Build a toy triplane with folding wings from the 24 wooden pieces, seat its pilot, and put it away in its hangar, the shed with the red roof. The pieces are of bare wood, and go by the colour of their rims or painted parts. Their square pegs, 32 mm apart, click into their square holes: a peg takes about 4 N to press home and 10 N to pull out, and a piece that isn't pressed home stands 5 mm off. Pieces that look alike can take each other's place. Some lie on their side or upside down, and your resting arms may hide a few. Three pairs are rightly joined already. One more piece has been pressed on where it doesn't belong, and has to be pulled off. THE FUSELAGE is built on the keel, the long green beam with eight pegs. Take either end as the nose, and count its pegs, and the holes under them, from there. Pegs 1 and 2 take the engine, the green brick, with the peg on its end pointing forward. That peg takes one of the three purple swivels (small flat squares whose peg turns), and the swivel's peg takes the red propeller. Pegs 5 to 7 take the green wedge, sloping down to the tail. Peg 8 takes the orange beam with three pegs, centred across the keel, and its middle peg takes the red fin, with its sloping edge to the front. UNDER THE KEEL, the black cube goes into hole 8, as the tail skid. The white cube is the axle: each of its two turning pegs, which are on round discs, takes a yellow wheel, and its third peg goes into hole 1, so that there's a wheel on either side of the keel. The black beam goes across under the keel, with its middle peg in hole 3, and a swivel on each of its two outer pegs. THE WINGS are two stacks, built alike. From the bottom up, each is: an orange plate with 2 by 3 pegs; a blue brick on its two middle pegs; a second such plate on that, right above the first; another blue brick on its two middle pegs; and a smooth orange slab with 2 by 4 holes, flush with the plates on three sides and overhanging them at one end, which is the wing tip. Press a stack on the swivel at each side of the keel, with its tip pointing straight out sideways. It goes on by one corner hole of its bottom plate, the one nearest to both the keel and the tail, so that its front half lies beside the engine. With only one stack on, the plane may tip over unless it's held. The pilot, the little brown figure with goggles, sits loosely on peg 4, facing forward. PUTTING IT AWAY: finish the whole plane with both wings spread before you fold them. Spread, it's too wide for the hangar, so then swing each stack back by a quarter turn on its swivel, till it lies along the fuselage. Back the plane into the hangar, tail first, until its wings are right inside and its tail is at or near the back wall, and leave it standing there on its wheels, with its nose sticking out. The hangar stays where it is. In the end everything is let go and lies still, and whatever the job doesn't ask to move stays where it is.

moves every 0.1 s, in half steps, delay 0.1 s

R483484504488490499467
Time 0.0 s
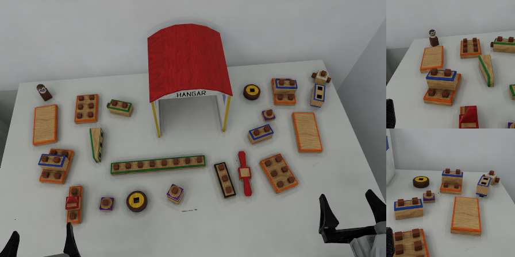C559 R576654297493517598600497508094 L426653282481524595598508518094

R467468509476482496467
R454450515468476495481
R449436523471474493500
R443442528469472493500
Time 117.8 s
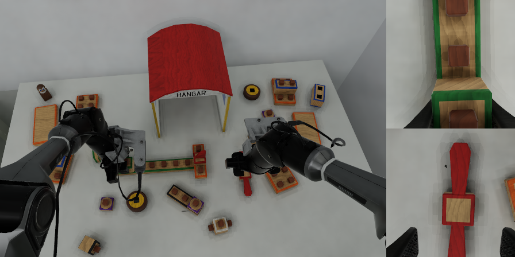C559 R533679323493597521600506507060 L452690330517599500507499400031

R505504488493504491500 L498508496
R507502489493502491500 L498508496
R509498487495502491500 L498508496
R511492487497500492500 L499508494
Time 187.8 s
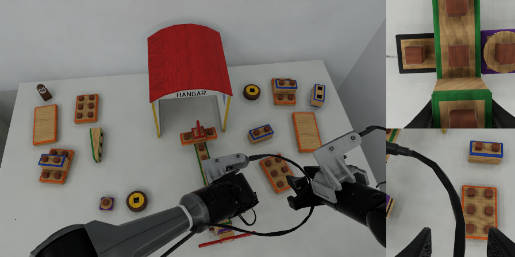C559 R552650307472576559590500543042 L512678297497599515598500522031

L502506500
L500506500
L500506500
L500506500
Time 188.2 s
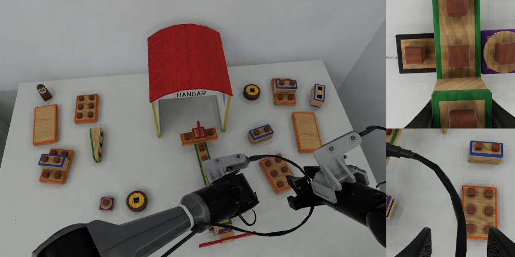C559 R552650307472576559590500543042 L512679297497599515598500521031

L500508500
L500510498
L498508498
L498506498
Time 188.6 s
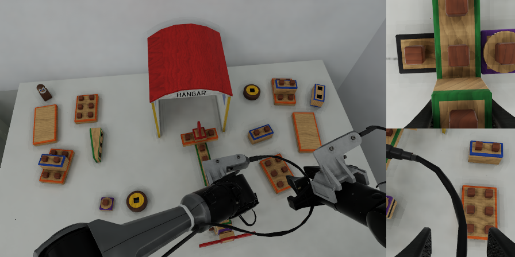C559 R552650307472576559590500543042 L513680297497599515598500521031

hold
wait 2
L498508498
L496514498
L496514498
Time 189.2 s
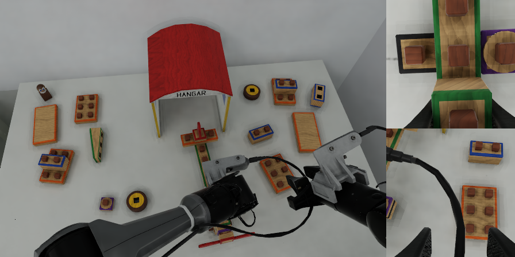C559 R552650307472576559590500543042 L512680297497599516598500521031

L494516495498498502490
L494518495
L490522495497498506490
L489526493495498506490
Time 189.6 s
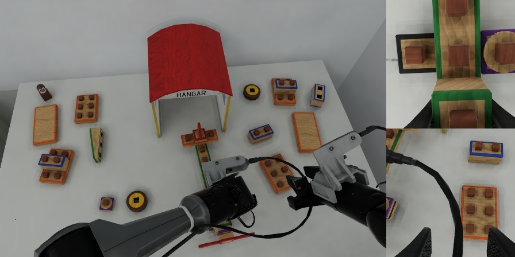C559 R552650307472576559590500543042 L512681297497599516598499521031

L489524493495498506490
L487528491495498508490
L485530488493498509490
L500500500500500500490
hold
L498504500
L498504500
L498500498
L500494498
L500496500
L500496500
L500496500
L502496500
L502496500
L502496500
L502496500
L500496500
hold
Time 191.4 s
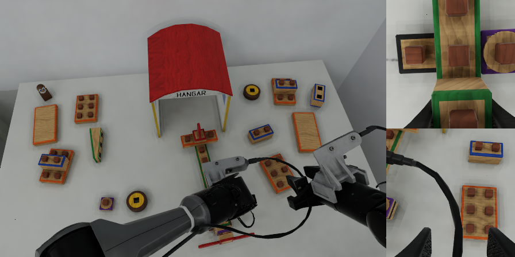C559 R552650307472576559590500543042 L512682297497599516598500521031

hold
hold
hold
R495488528498506500539
R492476555496510500539
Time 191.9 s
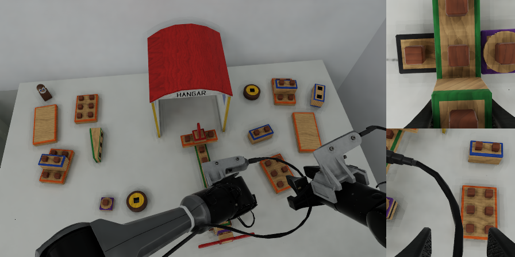C559 R552650307472576559590500543049 L512681297497599516598500521031

R489466569498514502525
R492470578496516500506
R493476582496516500500
R496480580496516500500
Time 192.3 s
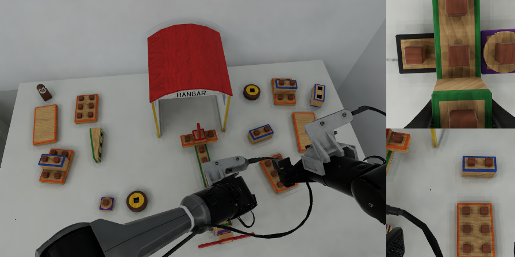C559 R550647318476578558593502536080 L512681297497599516598500521031

R498496578494516497500
R500504578492518497500
R500508572492518497500
R505518571490518497500
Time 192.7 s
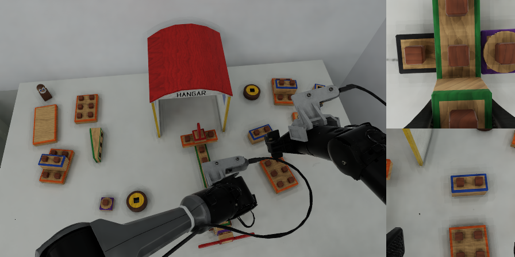C559 R548649331482581555596503528080 L512681297497599516598500521031

R507526567490518495500
R510528561490516495500
R510530559491516493500
R510530561493514493500
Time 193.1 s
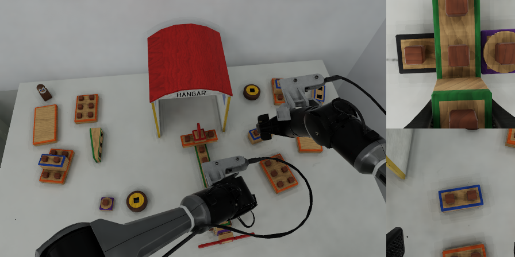C559 R548657343488586550598503518080 L512681297497599516598500521031

R508526557493514493500
R508524559494512495500
R508522561496512496500
R510518559498512496500
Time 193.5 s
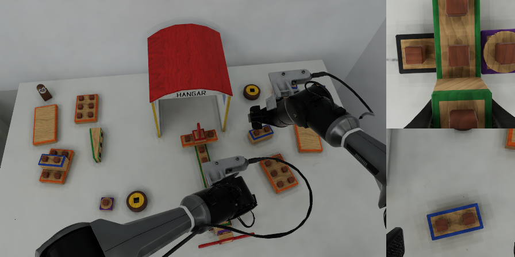C559 R547668354494589545599501511080 L512681297497599516598500521031

R508512561500512496500
R505506567504510496500
R505498567506510497500
R505492569508508497500
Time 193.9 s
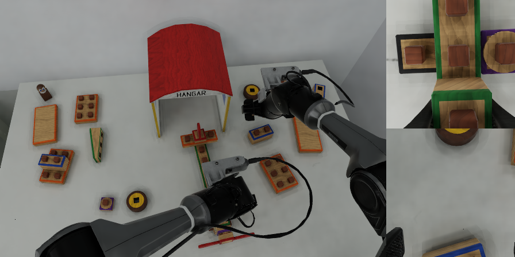C559 R547677365497591542600500505080 L512681297497599516598500521031

R502484573510508499500
R503478569512508499500
R505466547510506499500
R506458539510506499500
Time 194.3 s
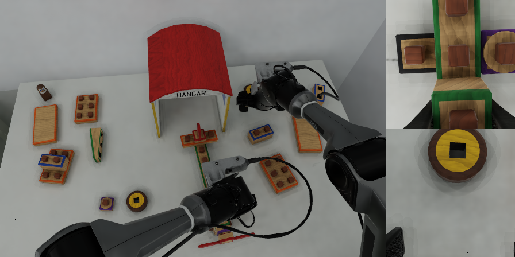C559 R546685376499590543600500501080 L512681297497599516598500521031

R506450537512504499500
R506446537514504499500
R507444533512504499500
R505440529512502499500
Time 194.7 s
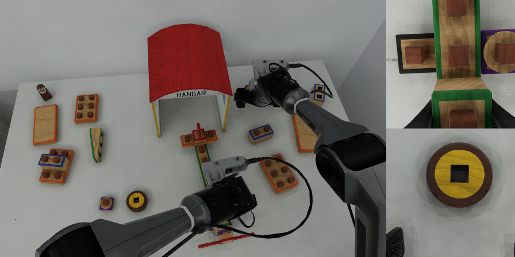C559 R545688381499589545600501500080 L512681297497599516598500521031

R505436525512502499500
R508436521512502499500
R508436521512502499500
R506434521512502499500
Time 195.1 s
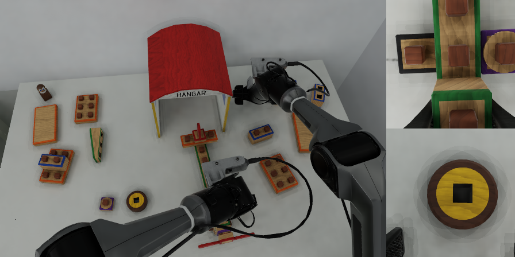C559 R545690385499589546600501499080 L512681297497599516598500521031

R506432519512502499500
R507428513512502497500
R507426509510502497500
R507426507510502499500
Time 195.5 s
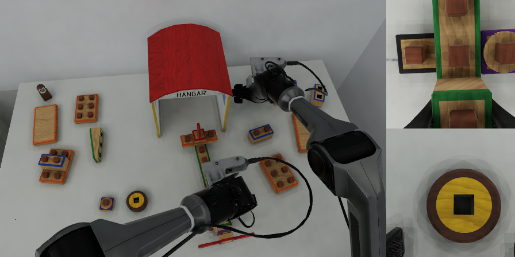C559 R544691387499588547600501498080 L512681297497599516598500521031

R506426505510502499500
R506426505510502499500
R506426505510502499500
R506430505510500499500
